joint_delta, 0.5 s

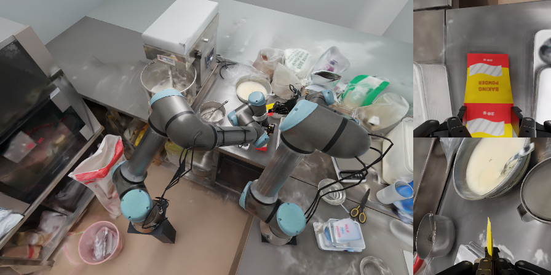R joints 59 -69 107 -115 -46 145, 611 -298 905, 23 67 -70, 7 -73 -68, 3. L joints 35 -52 87 -141 -101 -40, 495 -264 836, 0 -32 -95, 29 91 -31, 61. Camera -196 20 1873, 52 3 -85, 8 -100 1

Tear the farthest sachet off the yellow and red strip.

R491503496517498457497 L466566348743604506460
